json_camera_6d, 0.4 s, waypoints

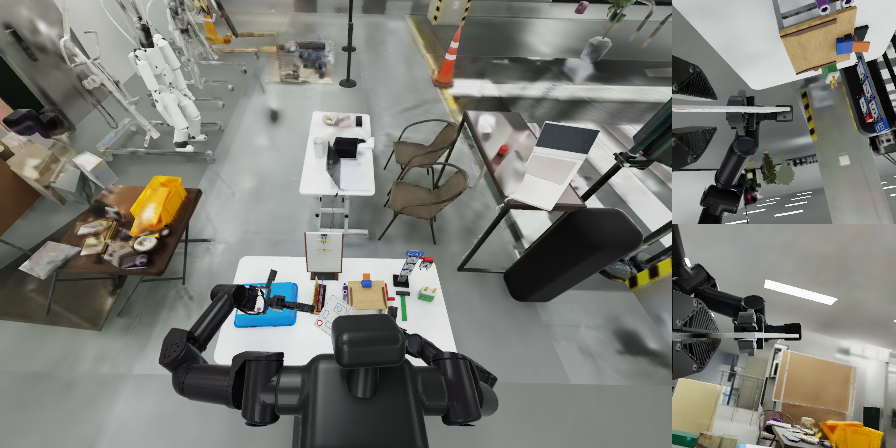R 52 409 1120, -93 -37 -9, -25 39 89, 4. L -103 350 1095, 95 24 18, 26 -38 -89, 25. Camera 1420, 2 -62 -79
{"right": {"position": [0.052, 0.409, 1.120], "rotation": [0.288, -0.843, 0.455, -0.246, 0.394, 0.885], "gripper": 0.004}, "left": {"position": [-0.103, 0.350, 1.095], "rotation": [0.140, -0.895, 0.424, 0.265, -0.378, -0.887], "gripper": 0.025}}

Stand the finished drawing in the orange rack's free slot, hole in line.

{"right": {"position": [0.049, 0.407, 1.116], "rotation": [0.270, -0.851, 0.450, -0.261, 0.386, 0.885], "gripper": 0.000}, "left": {"position": [-0.099, 0.351, 1.095], "rotation": [0.153, -0.888, 0.434, 0.257, -0.388, -0.885], "gripper": 0.026}}
